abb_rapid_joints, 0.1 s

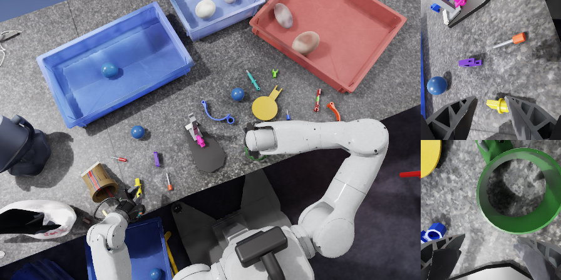R joints 26 -40 -47 -119 -116 -54 -14, 382 -188 98, 20 -2 -98, -95 23 -20, 62. L joints 119 -33 -116 -114 12 -15 -61, 371 315 111, 47 -43 -77, -79 18 -58, 32. Camera 191 77 1257, 22 -10 -97, -41 -91 0
T_ROB_R: MoveAbsJ [26.2,-39.9,-46.8,-118.9,-116.4,-54.4,-14.5], vmax, fine, tool0;
T_ROB_R: g_MoveTo 61.9;
T_ROB_L: MoveAbsJ [119.3,-32.6,-116.1,-113.7,12.3,-15.3,-61.2], vmax, fine, tool0;
T_ROB_L: g_MoveTo 32.5;

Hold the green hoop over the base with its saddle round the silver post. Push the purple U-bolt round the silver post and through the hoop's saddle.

T_ROB_R: MoveAbsJ [33.0,-44.7,-55.0,-118.2,-116.3,-49.6,-17.5], vmax, fine, tool0;
T_ROB_R: g_MoveTo 61.7;
T_ROB_L: MoveAbsJ [116.7,-29.7,-112.6,-113.0,13.5,-16.9,-60.4], vmax, fine, tool0;
T_ROB_L: g_MoveTo 32.0;
